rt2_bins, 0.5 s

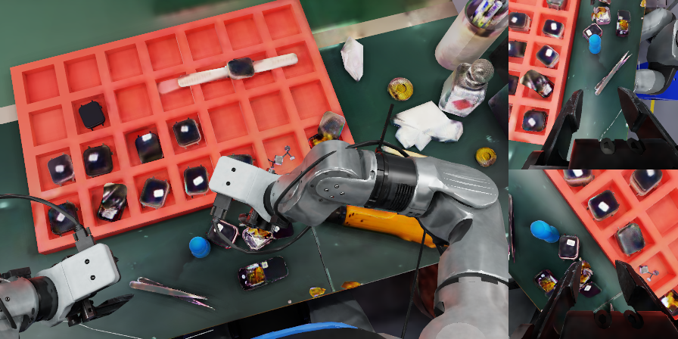R 253 -19 51, 27 33 -90, 81 -59 2, 46. L 188 182 85, 9 -57 -82, -98 -18 2, 48. Camera 102 14 716, 29 -8 -96, -26 -97 0

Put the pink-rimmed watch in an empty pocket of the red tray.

0 119 137 128 129 127 122 110 128 128 128 128 128 128 107
